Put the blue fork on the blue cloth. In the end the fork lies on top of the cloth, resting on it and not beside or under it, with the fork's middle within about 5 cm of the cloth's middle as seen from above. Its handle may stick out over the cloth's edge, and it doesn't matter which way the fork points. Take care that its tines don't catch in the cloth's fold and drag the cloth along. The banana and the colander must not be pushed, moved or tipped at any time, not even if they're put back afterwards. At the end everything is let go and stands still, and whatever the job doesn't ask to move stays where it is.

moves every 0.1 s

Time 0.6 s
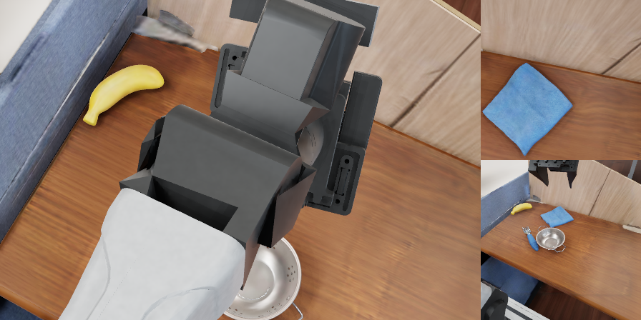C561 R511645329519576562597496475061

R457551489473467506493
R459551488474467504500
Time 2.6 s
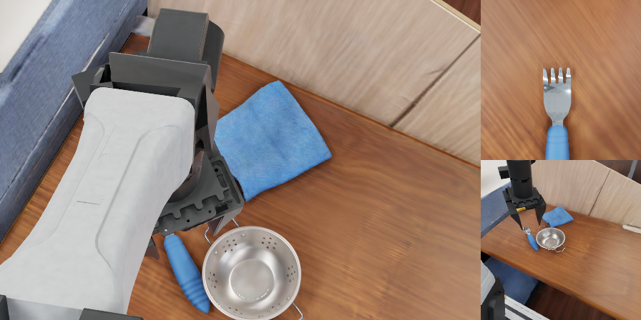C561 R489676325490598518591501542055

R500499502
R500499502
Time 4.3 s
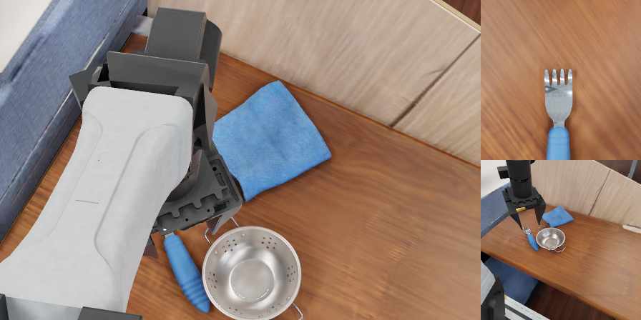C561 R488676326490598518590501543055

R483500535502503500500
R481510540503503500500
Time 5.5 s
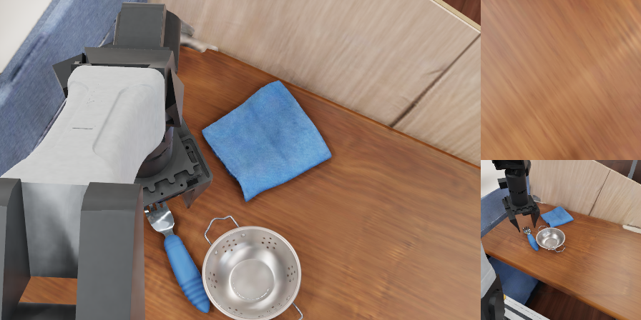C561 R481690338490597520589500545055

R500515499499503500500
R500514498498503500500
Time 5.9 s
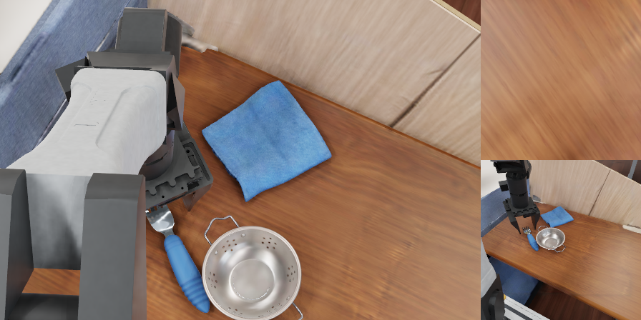C561 R481692339490598519589500545055

R499508497499503500500
R499507497
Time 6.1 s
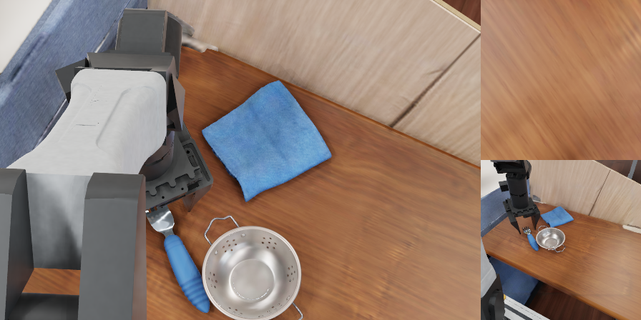C561 R481692339490598519590500545055

R500507498499503500500
R500507498
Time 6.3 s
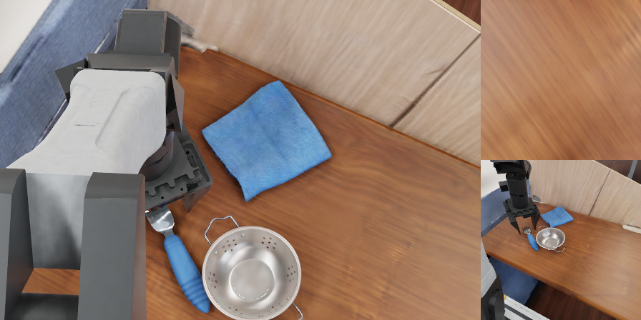C561 R481692338490598519590500544055

R500506498
R500504498
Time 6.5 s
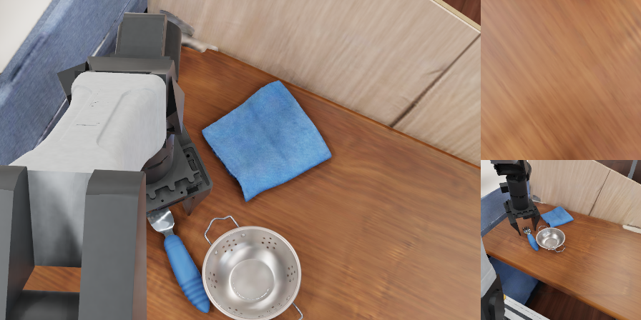C561 R481693338490598519590501543055

hold
R500502499
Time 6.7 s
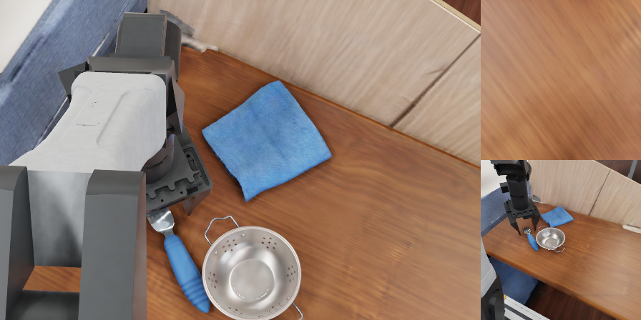C561 R481693338491598519591501542055

hold
hold
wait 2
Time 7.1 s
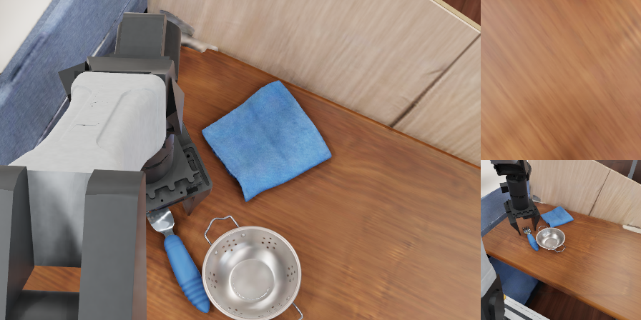C561 R481693338491598519591500542055

R500502499500500500460
R500502499500499500460
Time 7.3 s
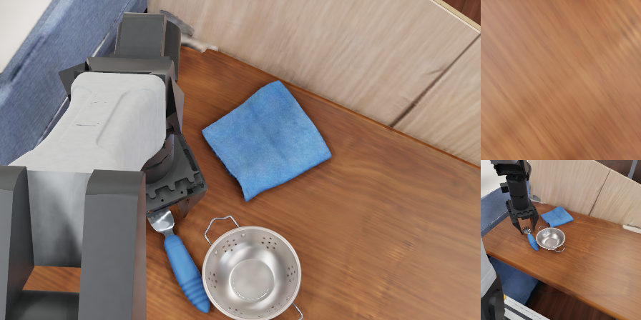C561 R482693338491598519591500542033

R500501499500500500460
R500502498499499501479
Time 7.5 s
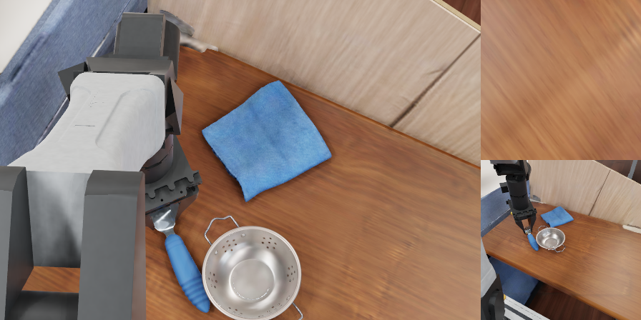C561 R481693338491598520591500542021

R500502498499499501480
R500502498499499500480
R500502498499500500480
R494498496
R487495494497501501490
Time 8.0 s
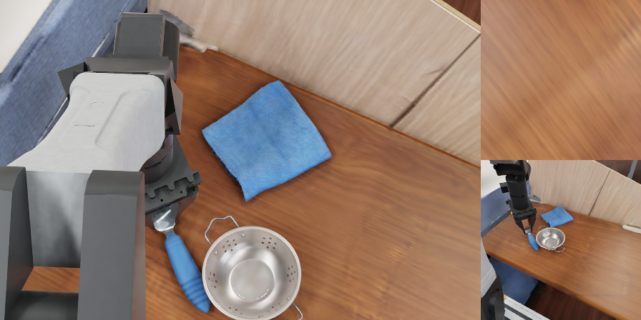C561 R481693338492598519591499542021

R483487490495500501490
R481480486494500502490
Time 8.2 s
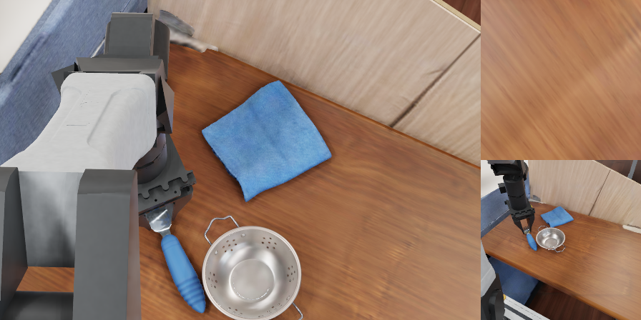C561 R480693338493598518591498542021

R485458484493498502490
R493436486494497502490
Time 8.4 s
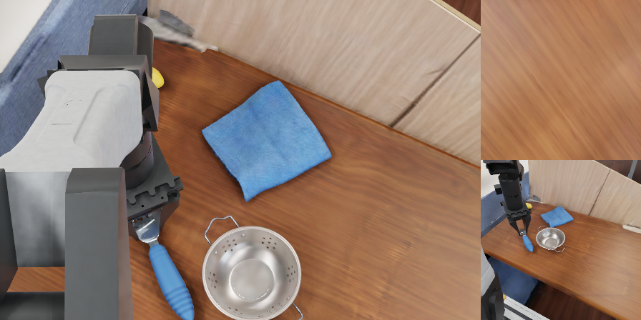C561 R477691335493599512590501543021

R503419504500488501490
R509412518506479500490
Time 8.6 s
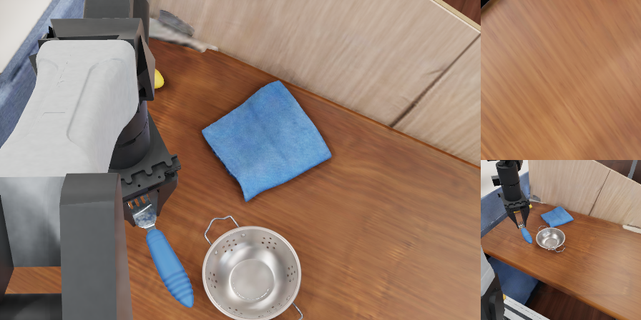C561 R477685336493599510590502544021

R516426524509468499490
R519444524509461498490
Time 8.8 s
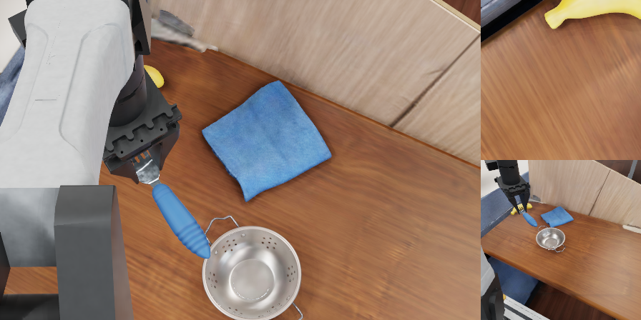C561 R479674343493598516583497555021

R523464520507457498490
R524475521506455498490
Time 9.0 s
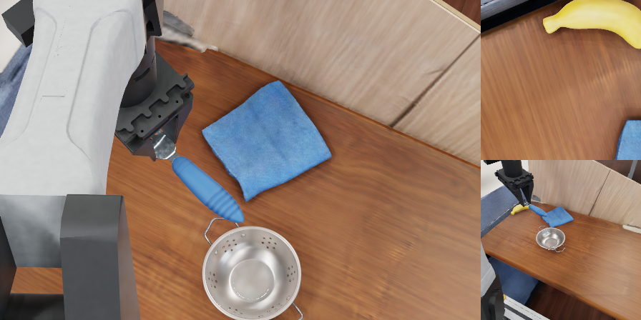C561 R484668347492598520569491572021

R523484525506454498490
R522489528507453498490
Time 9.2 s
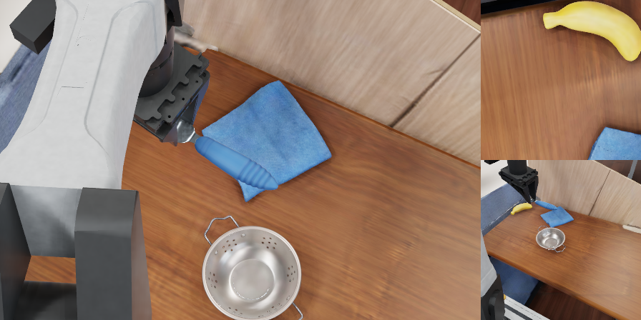C561 R488667351490597520553488584021

R523492532509454499490
R525493536510455499490
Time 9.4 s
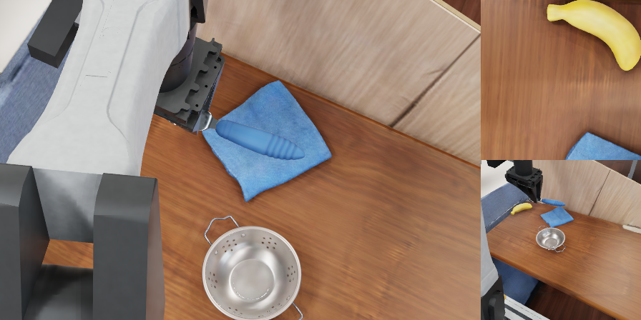C561 R493669356487597520534486593021

R525506537510466500490
R523520536509477500490
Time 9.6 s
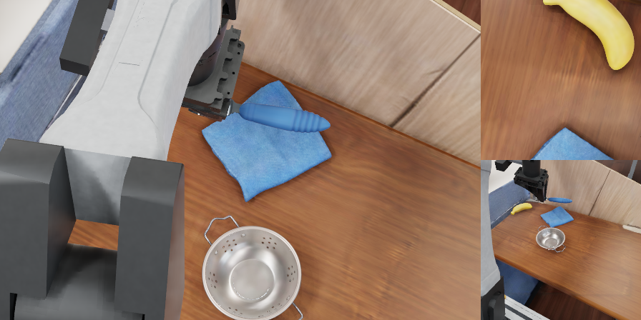C561 R498672360485597520521483596021

R513529525507486501490
R506531519506492501490
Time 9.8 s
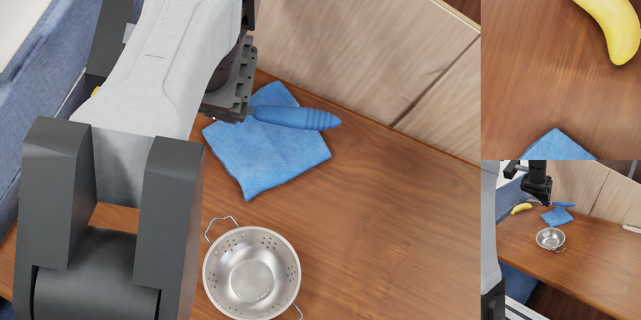C561 R500678362484597520516483597021

R501525510505495502490
R499519507504497502490
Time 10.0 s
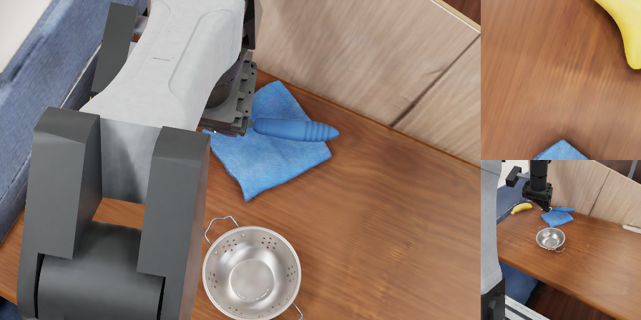C561 R500684362483597519515484598021

R500512508504497502490
R500507508504497502490
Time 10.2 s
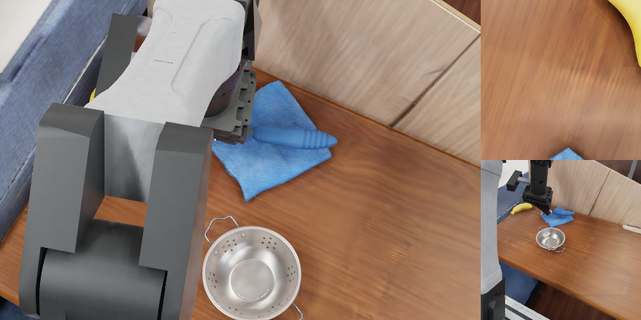C561 R500687362483597518515484598021

R500504507503497502490
R499504505502498503490
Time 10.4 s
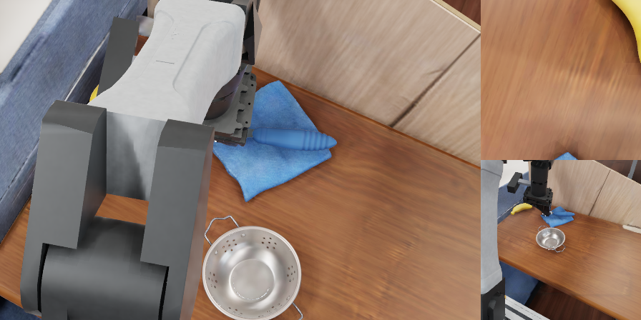C561 R500689362483597519514483598021

R499501504502498503490
R499499504502498503490
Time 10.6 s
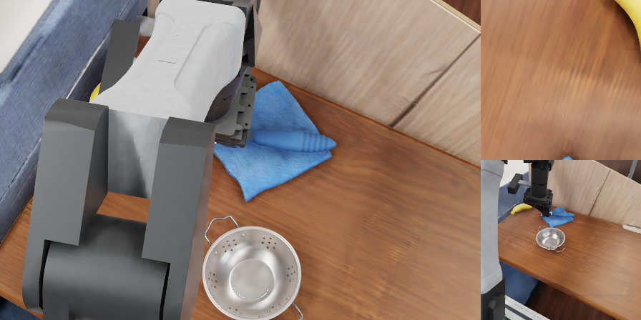C561 R500690362483597519514484598021

R499496504503498503490
R499495504503498502490
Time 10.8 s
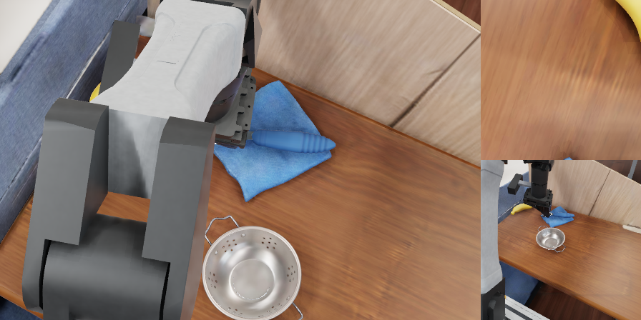C561 R500690362483597519514484598021

R499495504503498502490
R500494504502498502490
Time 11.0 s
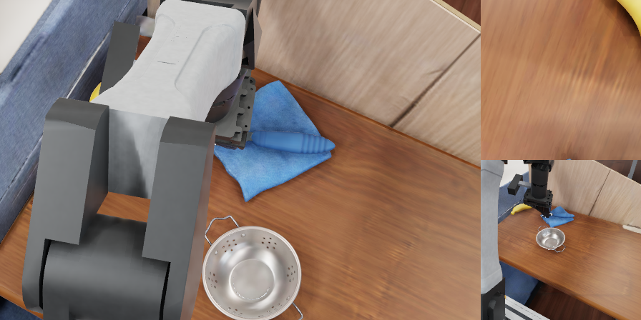C561 R500690362483597519514483598021

R500494504502498502490
R500494503502498502490
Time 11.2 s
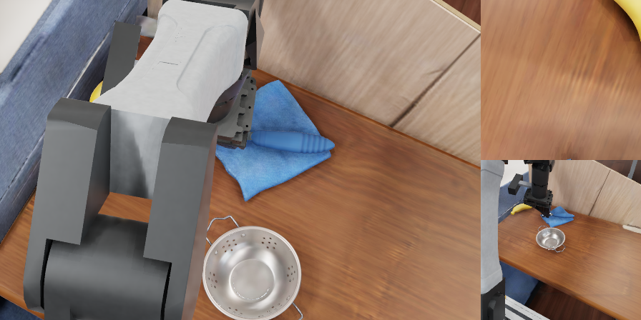C561 R500690362482596519514483598021

R500494503
R500494503
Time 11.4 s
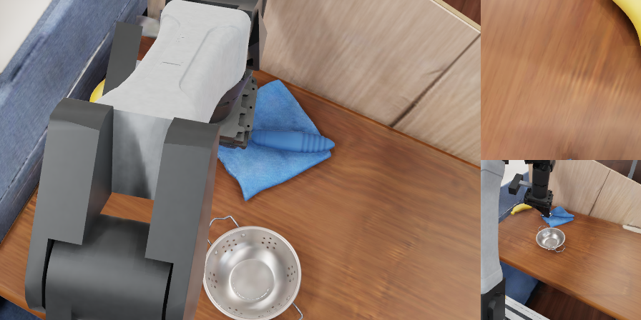C561 R500690362480596519513483598021

R500494503
R500494502
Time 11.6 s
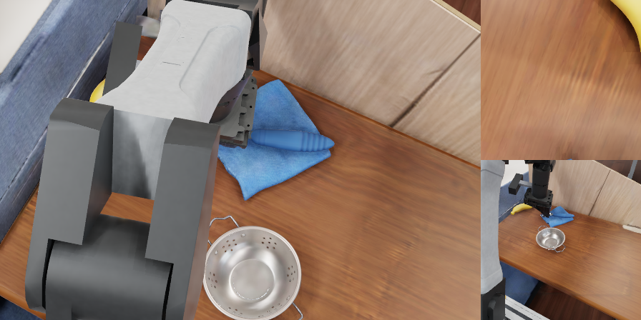C561 R500690363480596520512482598021

R501495502
R501496501
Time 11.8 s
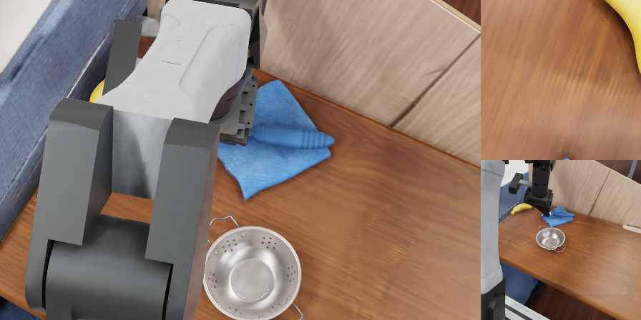C561 R500689363480596520512482598021

R500497500
R500498498
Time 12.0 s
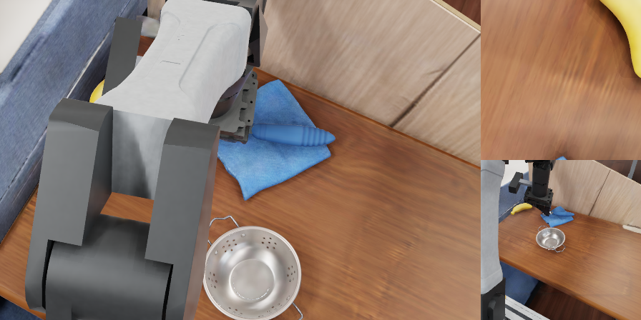C561 R500689364480596521512481597021

R500499498
R500499498
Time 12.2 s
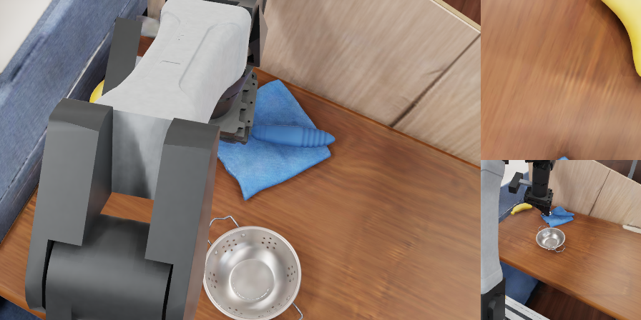C561 R500689363480596520512482598021

hold
hold
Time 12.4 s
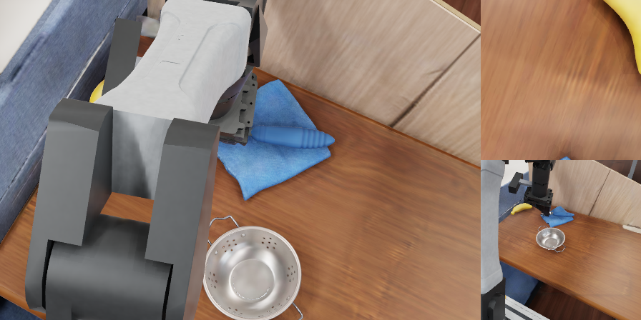C561 R500689363480596520512482598021

hold
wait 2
R500499500500501499514
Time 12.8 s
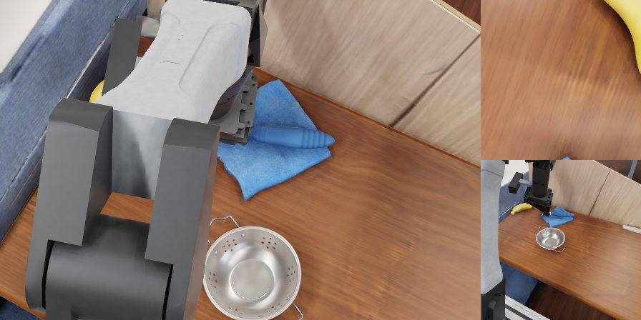C561 R500689363480596520512482598021

R501499500501501499513
R501499500500501499513
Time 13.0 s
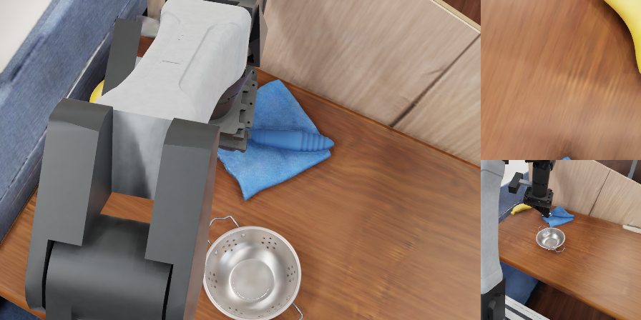C561 R500689363480596520512482598034

hold
hold
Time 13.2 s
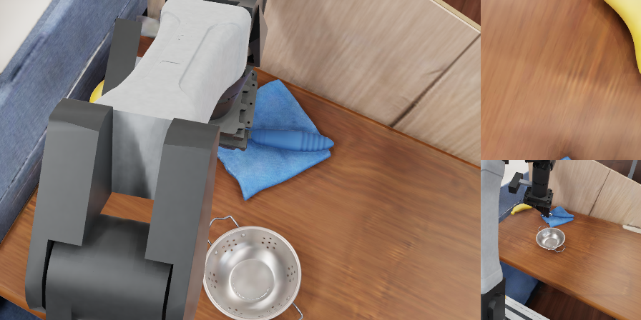C561 R500689363480596520512482598032

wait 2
R500490494499500500500
R499482488497500500500
R497466482497500500512
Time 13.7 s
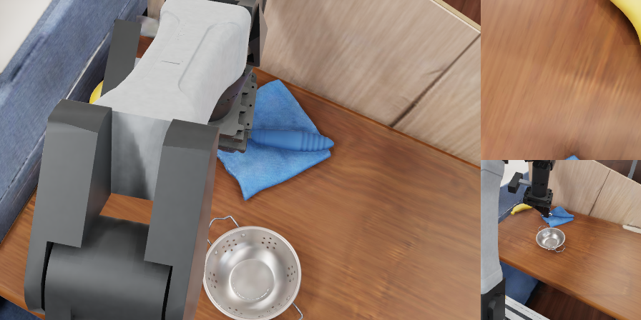C561 R499688361480596518512485598036

R497452480499500500512
R497451482501500499505
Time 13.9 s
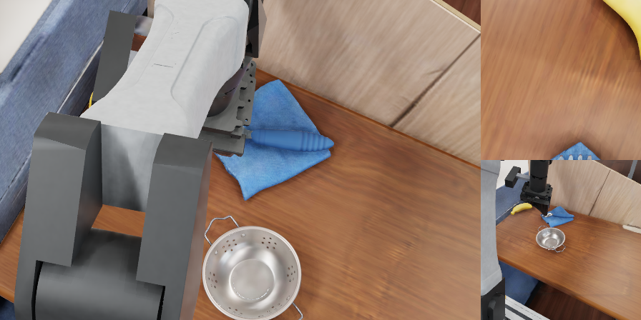C561 R499683359480596517512485598046

R497459484502500499500
R497475486
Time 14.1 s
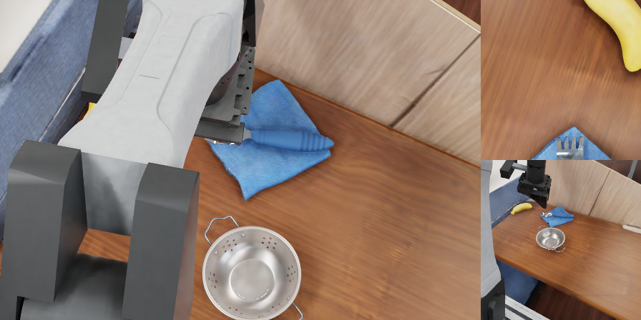C561 R499673358481596522512481597044

R498488486499500500500
R498496489
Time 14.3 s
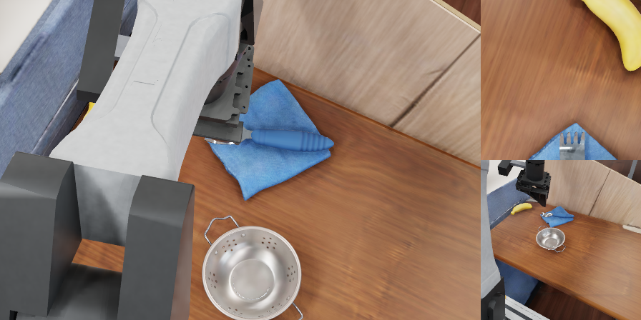C561 R499671357481596522512480597044

R499499491
R499501492
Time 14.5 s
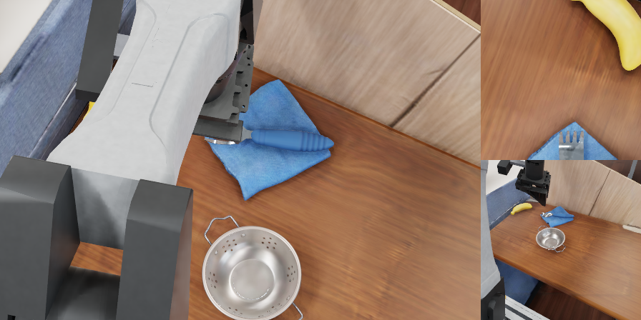C561 R499671357481596522512480597044

R499503492
R498503492
R498503492
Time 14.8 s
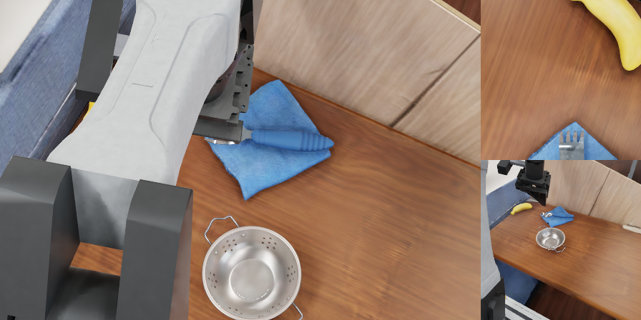C561 R498671357481596522512480597044

R499503492
R499503494
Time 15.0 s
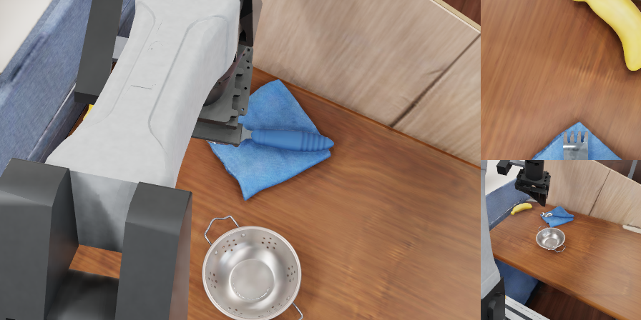C561 R498671356481596521512481597044

R500502496
R500502498
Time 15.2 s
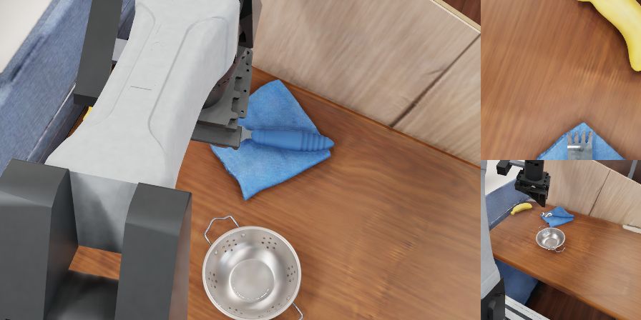C561 R498671355481596521512482597044

hold
hold
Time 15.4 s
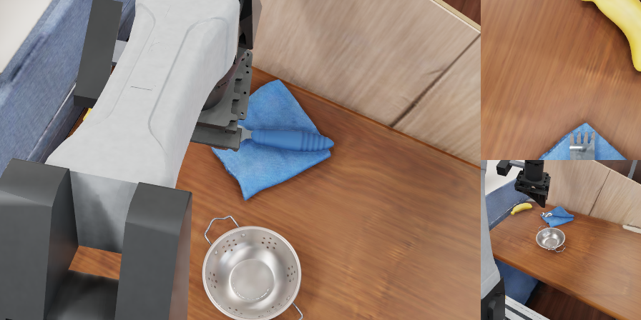C561 R498671355481596520512482598044

hold
hold
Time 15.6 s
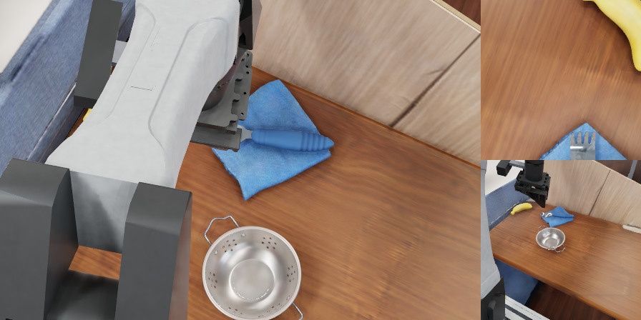C561 R498671355481596520512482598044

hold
hold
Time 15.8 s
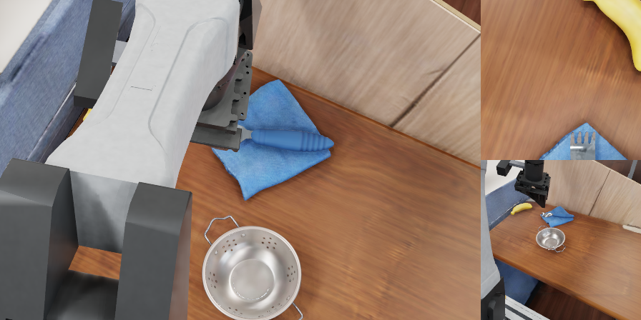C561 R498671355481596520512482598044

hold
hold
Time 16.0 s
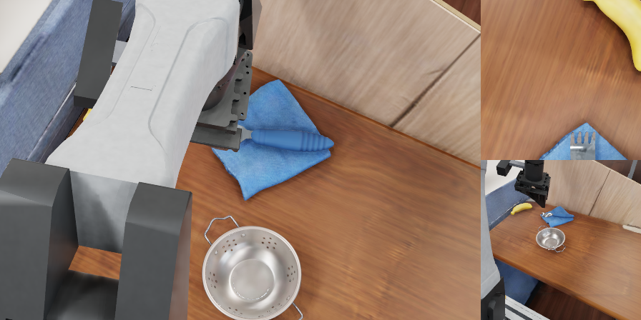C561 R498671355481596520512482598044

hold
hold
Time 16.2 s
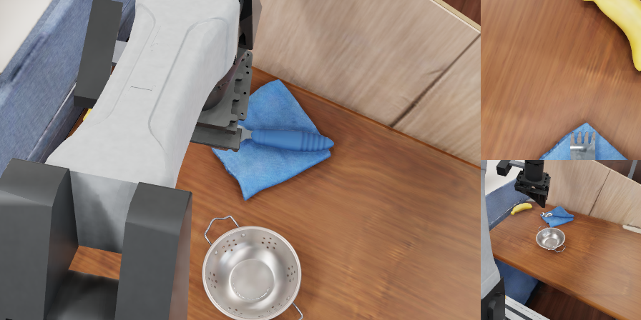C561 R498671355481596520512482598044

hold
hold
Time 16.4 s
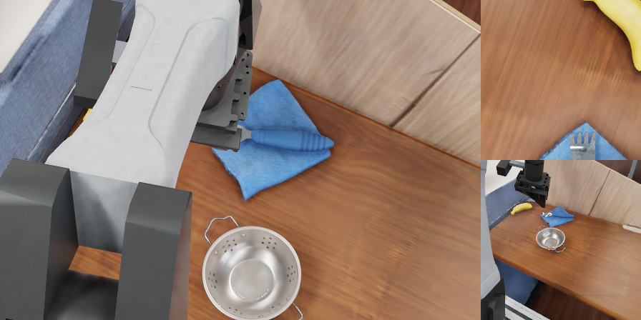C561 R498671355481596520512482598044

hold
hold
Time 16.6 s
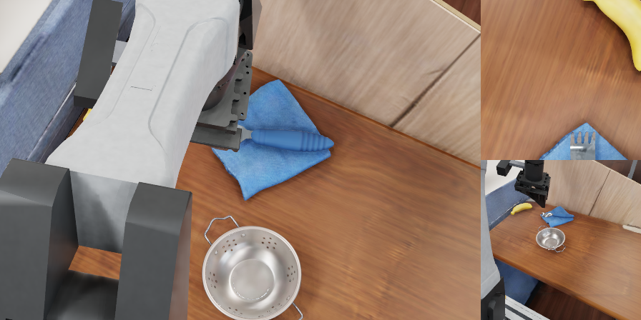C561 R498671355481596520512482598044

done
